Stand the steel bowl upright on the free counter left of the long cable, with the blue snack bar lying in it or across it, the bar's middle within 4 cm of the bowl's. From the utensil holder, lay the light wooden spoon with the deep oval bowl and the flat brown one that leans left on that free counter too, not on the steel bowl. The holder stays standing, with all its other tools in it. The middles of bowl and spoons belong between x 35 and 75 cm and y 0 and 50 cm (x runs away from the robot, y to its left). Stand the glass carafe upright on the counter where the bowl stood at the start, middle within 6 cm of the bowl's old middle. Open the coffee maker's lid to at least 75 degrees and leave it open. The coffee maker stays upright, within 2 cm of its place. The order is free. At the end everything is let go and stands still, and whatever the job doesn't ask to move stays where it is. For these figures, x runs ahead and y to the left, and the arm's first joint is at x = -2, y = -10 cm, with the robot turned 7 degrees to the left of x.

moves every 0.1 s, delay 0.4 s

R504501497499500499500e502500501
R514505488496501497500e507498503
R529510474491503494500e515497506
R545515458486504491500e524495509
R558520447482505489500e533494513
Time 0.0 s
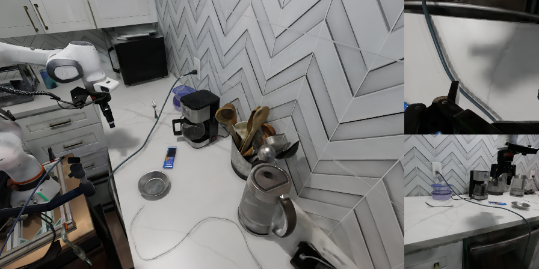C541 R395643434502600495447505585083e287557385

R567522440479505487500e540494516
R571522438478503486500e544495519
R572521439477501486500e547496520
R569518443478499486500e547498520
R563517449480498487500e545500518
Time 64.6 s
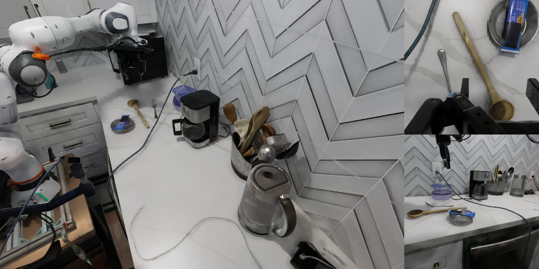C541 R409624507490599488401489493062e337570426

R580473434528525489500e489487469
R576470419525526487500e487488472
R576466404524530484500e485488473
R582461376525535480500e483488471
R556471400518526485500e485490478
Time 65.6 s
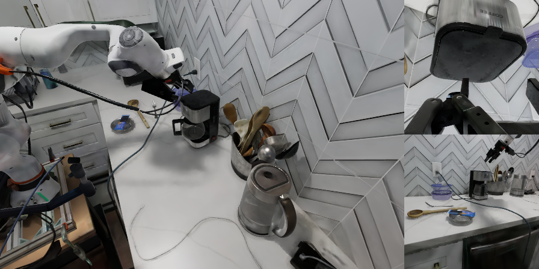C541 R484605445537575555419498559062e339564401

R503492462504509494500e489495495
R499495488502504496500
R498497499501502496500
R498497500501501497500
R498498500501501497500
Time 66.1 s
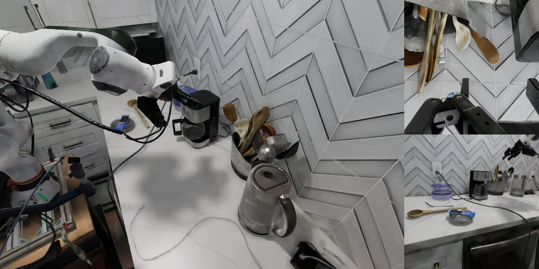C541 R495598409562562548440499580062e336562396

R498498500501501497500
R498498500
R498499500
hold
hold
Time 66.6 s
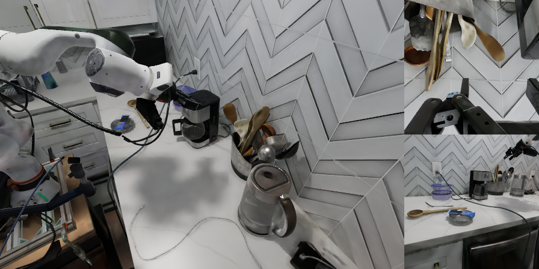C541 R495597407564560547442499581062e335562395

hold
hold
hold
hold
hold
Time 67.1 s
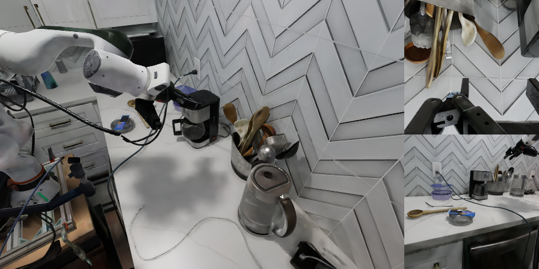C541 R494597407566559547442500582062e334561396

hold
hold
R507508504499497496500
R513517509498494491500
R520528513497491486500
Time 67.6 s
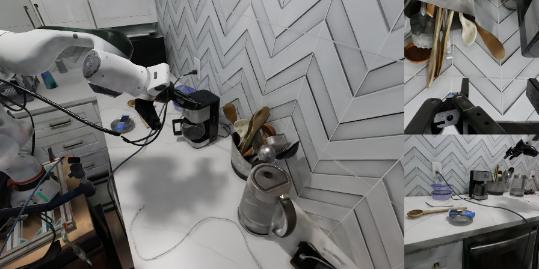C541 R494597407566559547442500582062e334561396

R525537515496490483500
R528541516496489481500
R529542516495489480500
R530540516495489480493
R530537516495489480493
R532535517495488479493
